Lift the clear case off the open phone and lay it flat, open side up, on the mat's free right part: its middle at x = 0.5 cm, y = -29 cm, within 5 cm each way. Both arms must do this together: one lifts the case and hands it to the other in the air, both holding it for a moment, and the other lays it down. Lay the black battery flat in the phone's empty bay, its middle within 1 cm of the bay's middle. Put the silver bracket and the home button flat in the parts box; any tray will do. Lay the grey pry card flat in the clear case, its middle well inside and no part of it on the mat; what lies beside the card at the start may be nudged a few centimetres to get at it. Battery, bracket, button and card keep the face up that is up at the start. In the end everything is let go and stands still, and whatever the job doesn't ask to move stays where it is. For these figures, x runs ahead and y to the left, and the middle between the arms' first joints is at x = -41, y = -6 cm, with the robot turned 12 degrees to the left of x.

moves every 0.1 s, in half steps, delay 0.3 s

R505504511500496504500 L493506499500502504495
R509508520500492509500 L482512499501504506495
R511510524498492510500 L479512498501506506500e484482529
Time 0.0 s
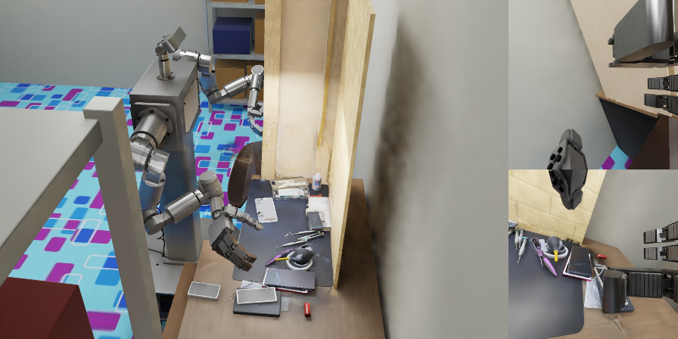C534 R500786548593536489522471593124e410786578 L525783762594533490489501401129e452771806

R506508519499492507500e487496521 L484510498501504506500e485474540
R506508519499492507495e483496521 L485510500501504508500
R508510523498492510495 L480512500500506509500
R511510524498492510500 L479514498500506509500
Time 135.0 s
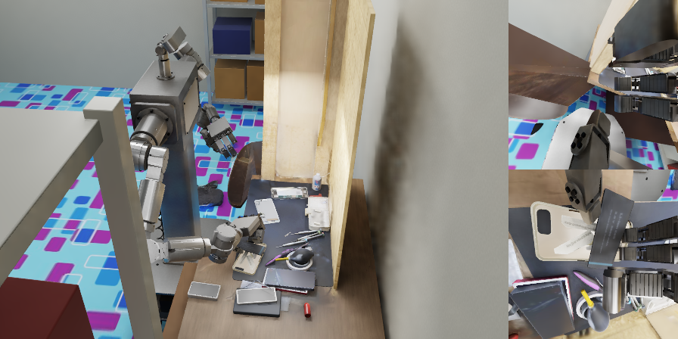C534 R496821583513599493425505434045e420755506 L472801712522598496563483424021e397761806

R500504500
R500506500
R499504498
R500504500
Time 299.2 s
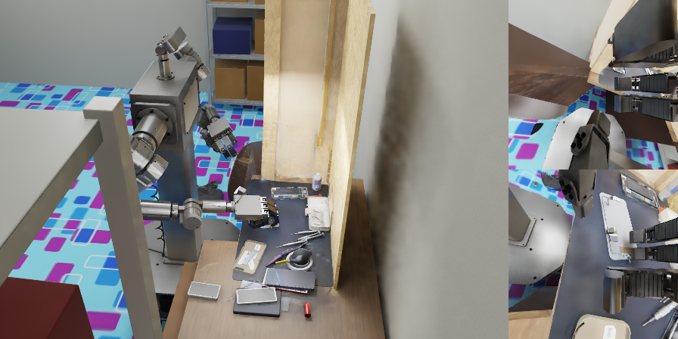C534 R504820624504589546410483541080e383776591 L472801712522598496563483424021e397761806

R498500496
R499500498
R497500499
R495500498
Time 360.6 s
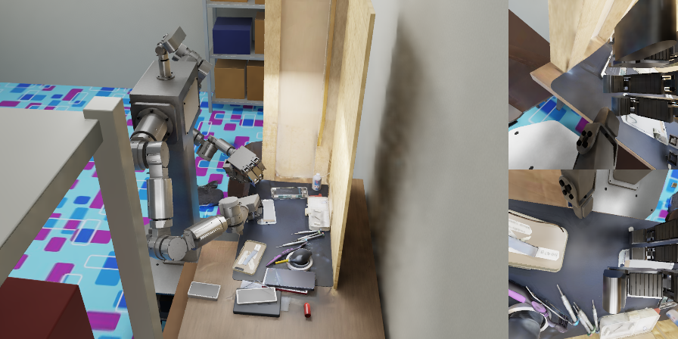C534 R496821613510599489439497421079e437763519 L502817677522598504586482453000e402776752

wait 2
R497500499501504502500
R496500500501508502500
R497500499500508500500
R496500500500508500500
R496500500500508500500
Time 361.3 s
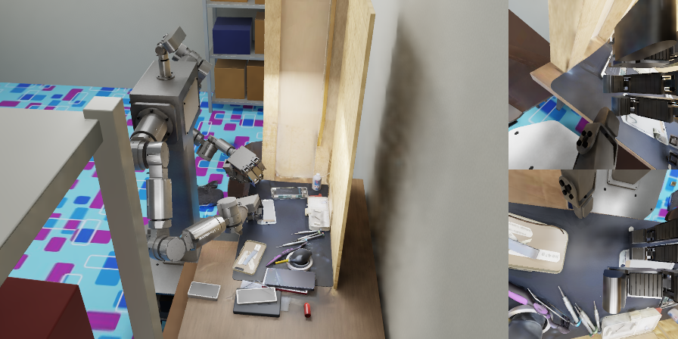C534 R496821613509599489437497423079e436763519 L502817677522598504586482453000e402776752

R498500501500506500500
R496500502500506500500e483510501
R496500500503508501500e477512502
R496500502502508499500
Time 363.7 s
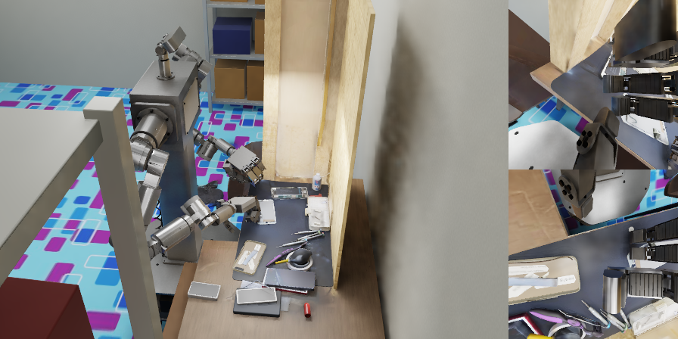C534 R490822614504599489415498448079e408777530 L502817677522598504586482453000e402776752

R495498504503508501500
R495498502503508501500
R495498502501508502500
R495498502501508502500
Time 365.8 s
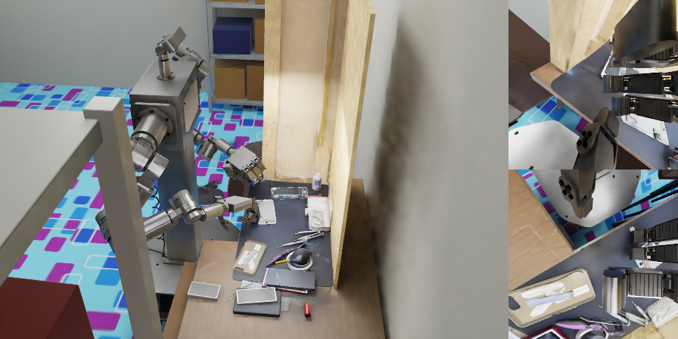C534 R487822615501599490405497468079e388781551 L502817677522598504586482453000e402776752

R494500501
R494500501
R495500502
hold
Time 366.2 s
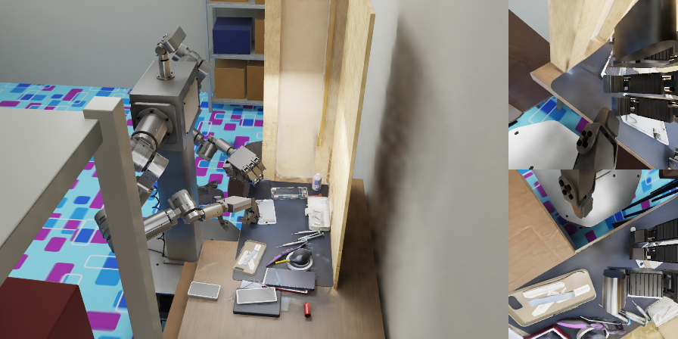C534 R486822615501599489405498468080e387781551 L502817677522598504586482453000e402776752

R496500500
R494500501
R494500501
R496500500
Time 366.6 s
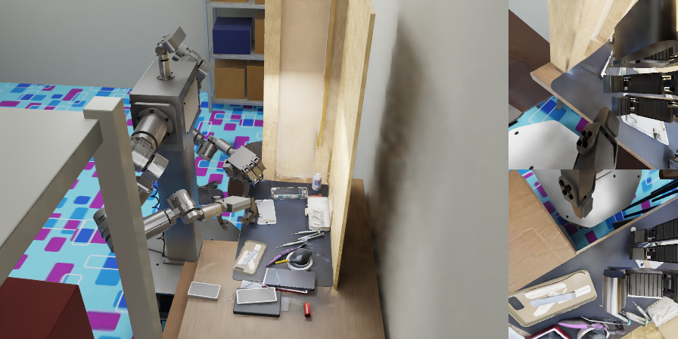C534 R486822615501599489405498468080e387781551 L502817677522598504586482453000e402776752

hold
hold
hold
hold
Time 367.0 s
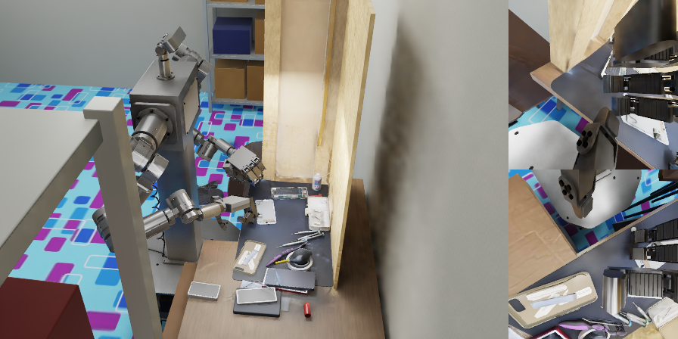C534 R485822615501599490405497468080e386781551 L502817677522598504586482453000e402776752

R498500501
R496500502
R496500502
R496500502
R496500500
R496500500
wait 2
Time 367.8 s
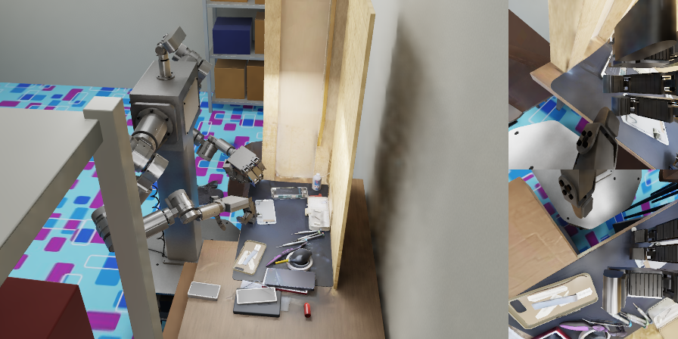C534 R484822615501599490405497468080e385780551 L502817677522598504586482453000e402776752

hold
hold
R498500501
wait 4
R500498500
R504490498
R505486498
R505486498
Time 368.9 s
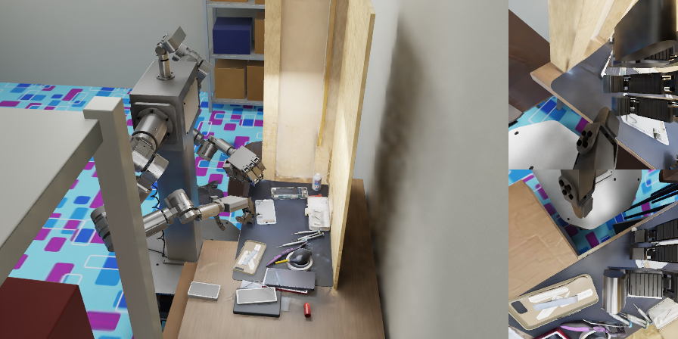C534 R483822615501599490405497468080e384780551 L502817677522598504586482453000e402776752

R508482499
R506488499
Re506500493
hold
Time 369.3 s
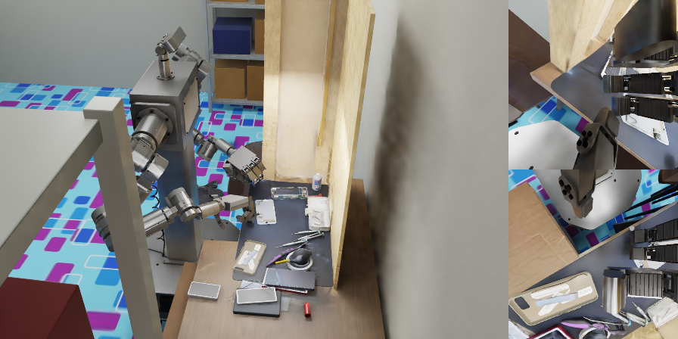C534 R484820615500599489405496468080e385780552 L502817677522598504586482453000e402776752

hold
hold
hold
R500496500506504493494
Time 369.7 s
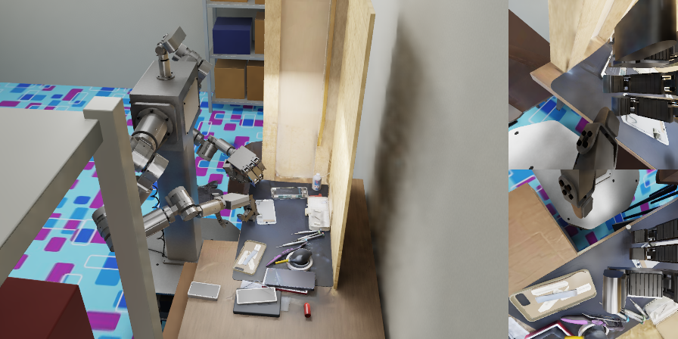C534 R484818615500599490405497468080e385781552 L502817677522598504586482453000e402776752

R500490500511510484494
R505494511515514480496
R509502520518516477493
R512504521516514477496
R512508521512510484494
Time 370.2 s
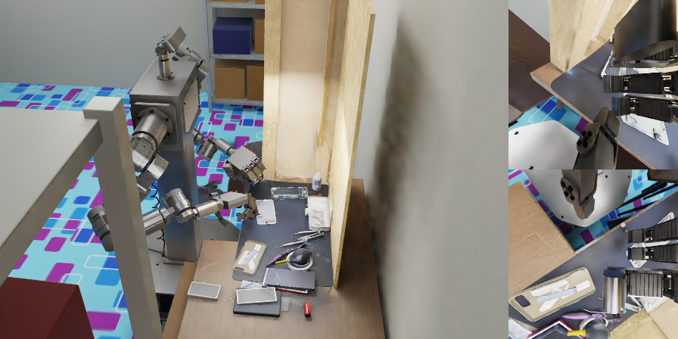C534 R485816615508600495404507473068e382779550 L502817677522598504586482453000e402776752

R514508522511510486500
R508504514507506490500
R508504512507506490494
R512506517510508487494
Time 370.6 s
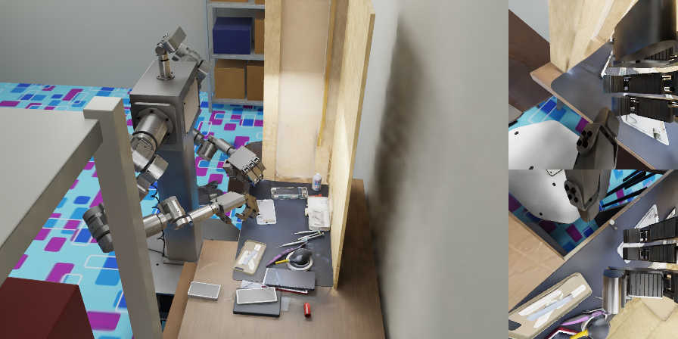C534 R488818620523597504404523484055e381778548 L502817677522598504586482453000e402776752

R510506517508506488500
R510504513506506489500
R507502510506506493500
R505506506507506490495
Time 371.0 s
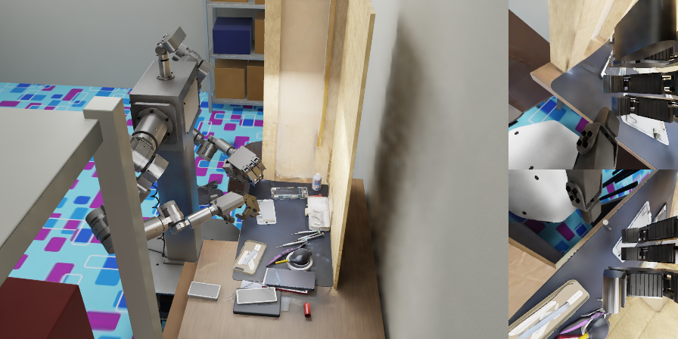C534 R489819622530595507405531490048e384779548 L502817677522598504586482453000e402776752

R505510506510506487495
R505508506508508488500
R505506506506508489500
R502504505506504493500
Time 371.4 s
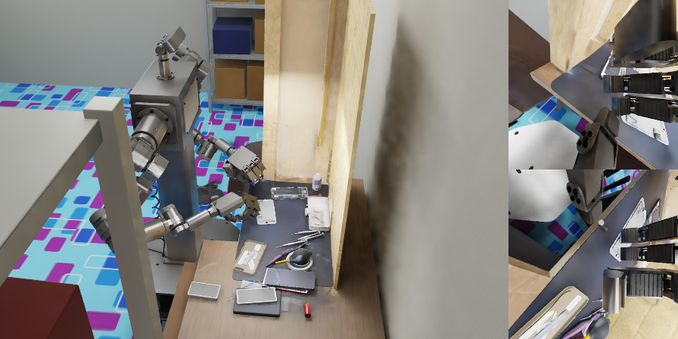C534 R491821625539592511408539497044e387781550 L502817677522598504586482453000e402776752

R503504501
R502506499503502497500
R500508500504502494500
R500506500502502495500
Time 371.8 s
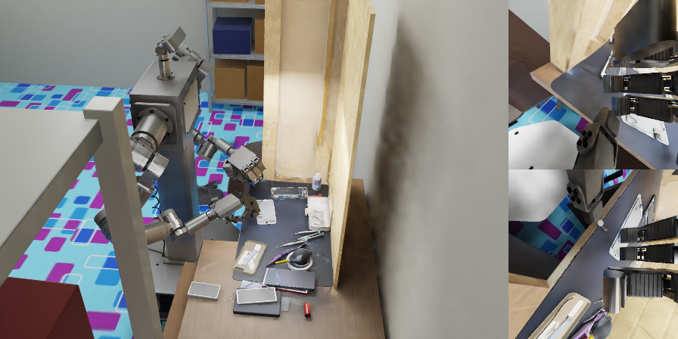C534 R492822626545588513411545502042e390783553 L502817677522598504586482453000e402776752

R500506500503502497500e498502516
R500506500e497502517
R502504499501502497500
R500504500
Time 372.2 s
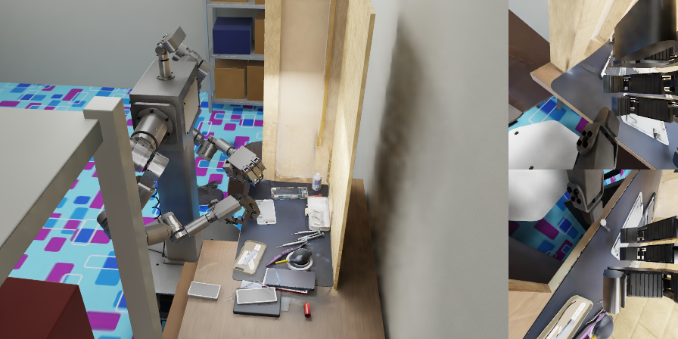C534 R492824625548587514412548504042e392783554 L502817677522598504586482453000e402776752

R498504501501502497500
hold
R500502500
R500504500
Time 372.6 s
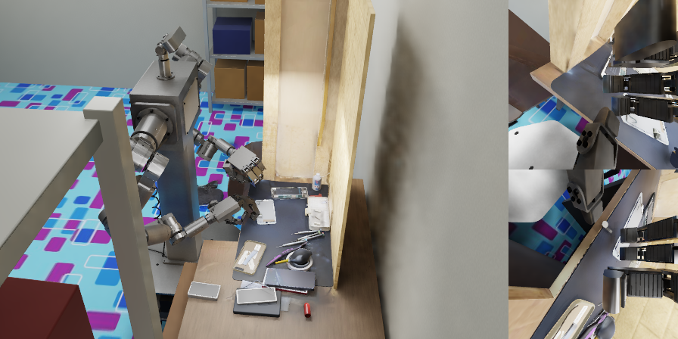C534 R492825626549586515413549506042e392784557 L502817677522598504586482453000e402776752

R500504500
R500504500
R500504500
R500504500
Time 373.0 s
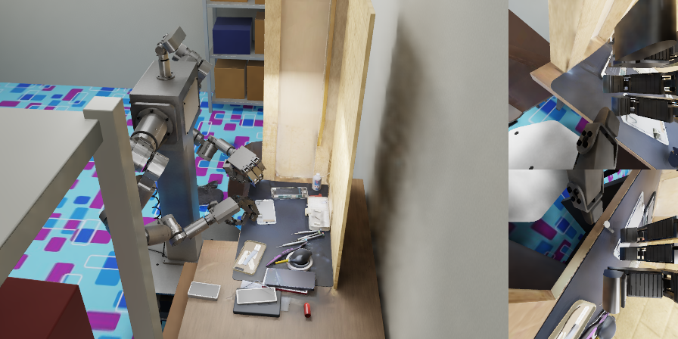C534 R492826626550585515413550507042e392784558 L502817677522598504586482453000e402776752

R500504500
hold
hold
hold
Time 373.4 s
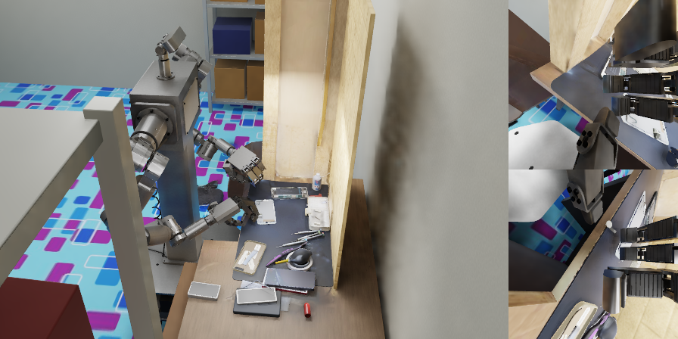C534 R492827626550585515413550507042e393784558 L502817677522598504586482453000e402776752

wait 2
R503500501
R504500500
R504500500
R504502500
R504502500
R504500500
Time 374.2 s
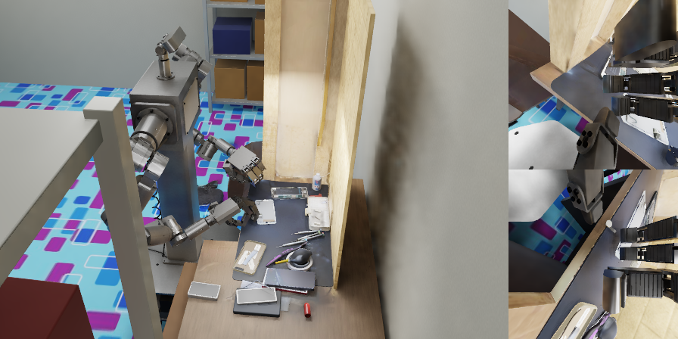C534 R492827626550585515414550507042e393784558 L502817677522598504586482453000e402776752

R504500500
R504500498
R504500498
R504500500
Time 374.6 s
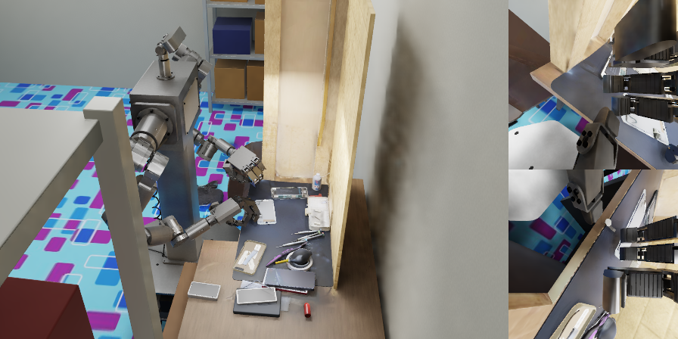C534 R493827626550585515414550507042e394784558 L502817677522598504586482453000e402776752

R506500499
R504500500
R504500500
R504500500
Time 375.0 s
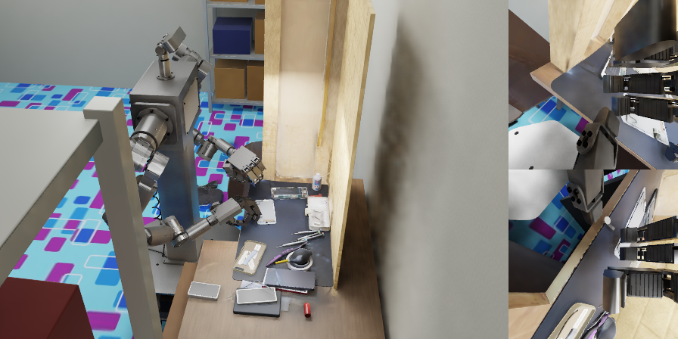C534 R494827626550585515414550507042e395784558 L502817677522598504586482453000e402776752

hold
R504500498
R504502500
R504502500
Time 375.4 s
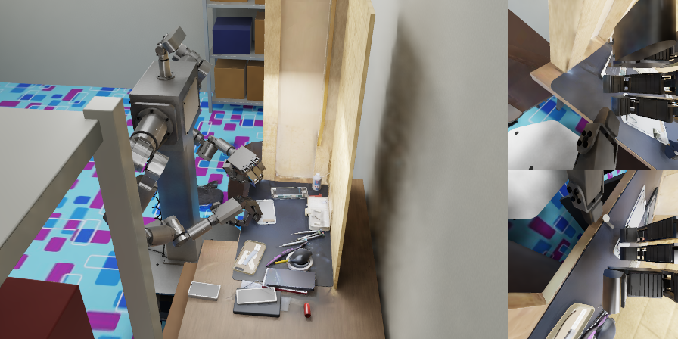C534 R495827626550585515414550507042e395785558 L502817677522598504586482453000e402776752

R504500500
R504500500
R500500500
hold
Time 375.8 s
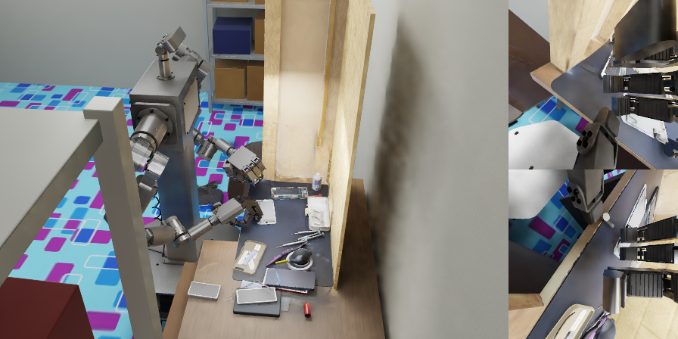C534 R495827626550585515414550507043e396785558 L502817677522598504586482453000e402776752

hold
R500498500
R496498500
hold
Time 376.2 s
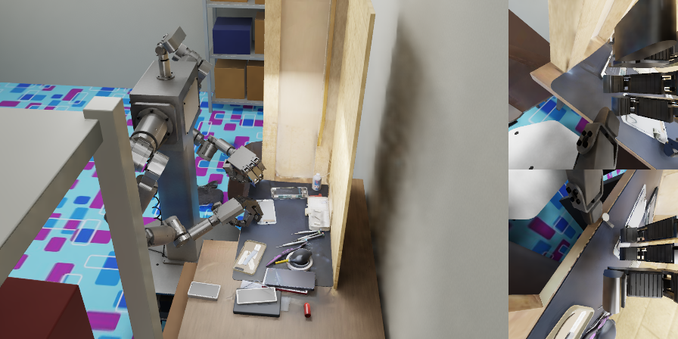C534 R495827626550585515413550506043e396785558 L502817677522598504586482453000e402776752

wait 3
R500496500
R500494500
R500494500
R500494500
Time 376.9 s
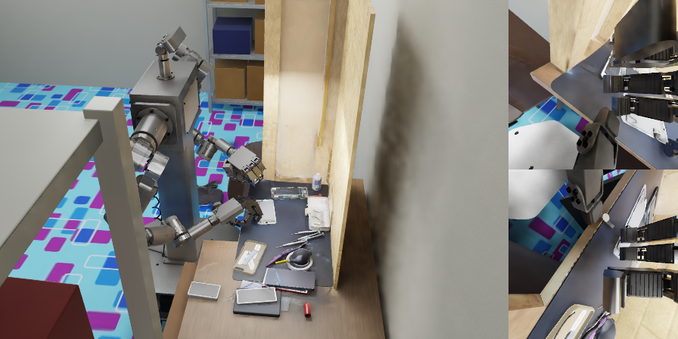C534 R495827626550585515414550507043e395785558 L502817677522598504586482453000e402776752

R500494500
R500496500
R500496500
R501494502
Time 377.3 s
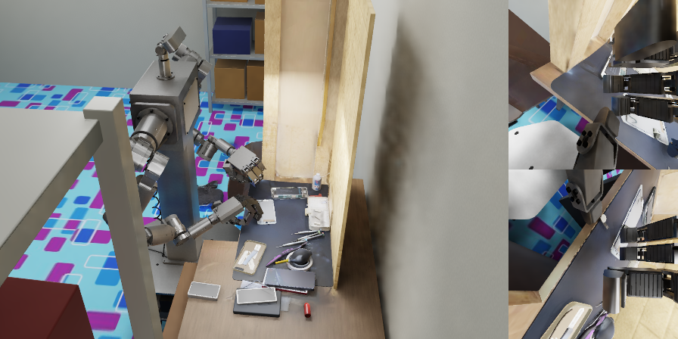C534 R495826626550585515414550507043e395784558 L502817677522598504586482453000e402776752

R500496500
R500496500
hold
hold
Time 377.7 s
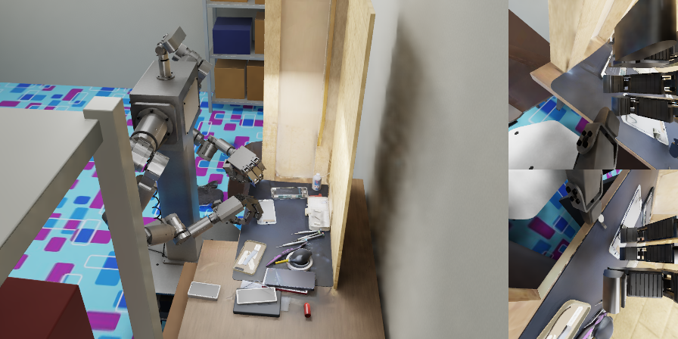C534 R496825626550585515413550507044e394784558 L502817677522598504586482453000e402776752

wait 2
R500496500
R502492499
R504492498
R504494500
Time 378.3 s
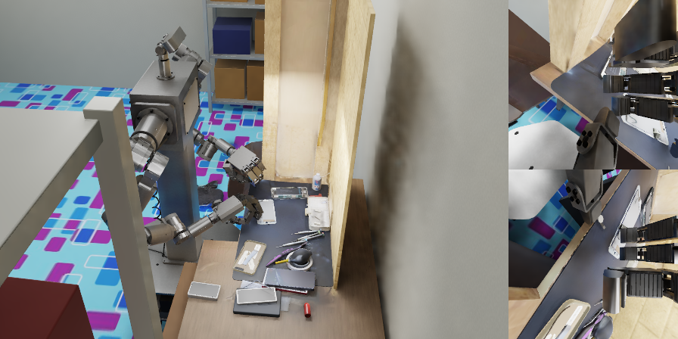C534 R496824626550585515413550507044e394784558 L502817677522598504586482453000e402776752

R504496500
R504498500
R504500498
hold
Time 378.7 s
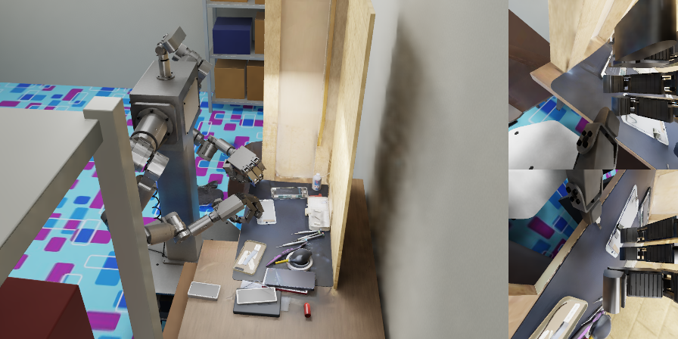C534 R496823626550585515413550507044e393784557 L502817677522598504586482453000e402776752

R496498500
R490498502
R488500499499500503500
R488502492496502506500
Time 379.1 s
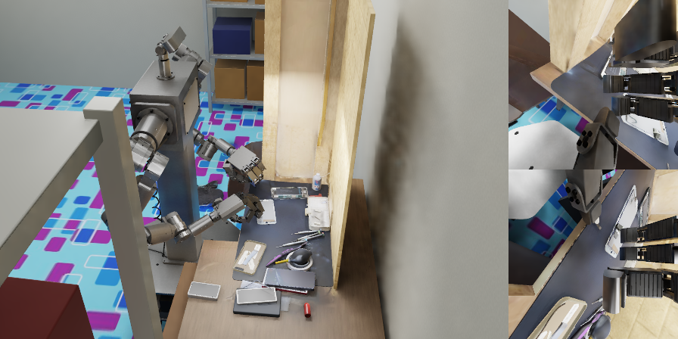C534 R496822626550585515413550507044e393784557 L502817677522598504586482453000e402776752

R490502491496502506500
R492502493498502505500
R495502494497502503500
R493502494496502506500
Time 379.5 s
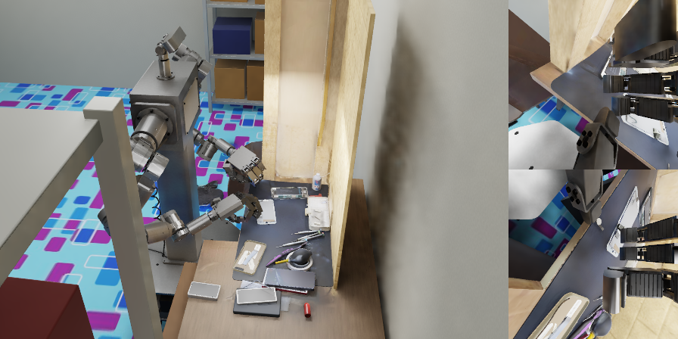C534 R494822625548587513412548507044e390783557 L502817677522598504586482453000e402776752

R495504494496502506500
R496504495
R496502495497502503500
R496502495
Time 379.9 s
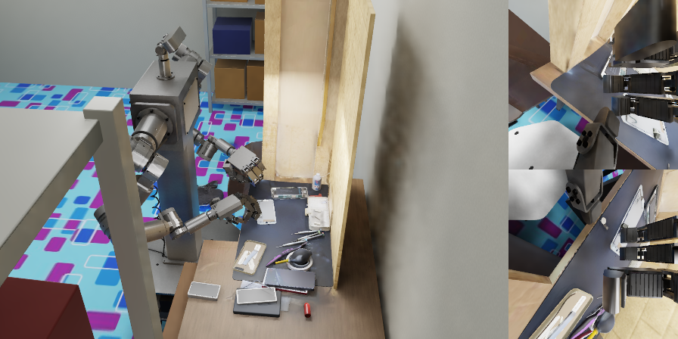C534 R493822624545589510411545507044e387782557 L502817677522598504586482453000e402776752

R496502495500500504500
R498502495497500503500
R498502496497502503500
R497500497
